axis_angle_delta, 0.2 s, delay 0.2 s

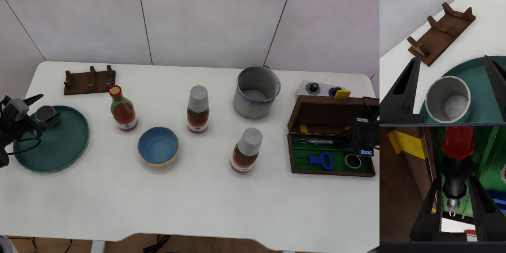R 428 -445 30, 22 28 -93, -97 1 -23, 30. L 480 427 95, 82 -51 -25, -57 -76 -32, 72. Camera 52 -4 790, 48 2 -88, 4 -100 0

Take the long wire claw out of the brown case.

right position: -0.1 0.2 -0.4; rotation: 0.08 0.99 0.10 0.6; gripper: 0.0
left position: -3.7 -12.0 4.1; rotation: 0.97 -0.22 -0.06 38.1; gripper: 7.3
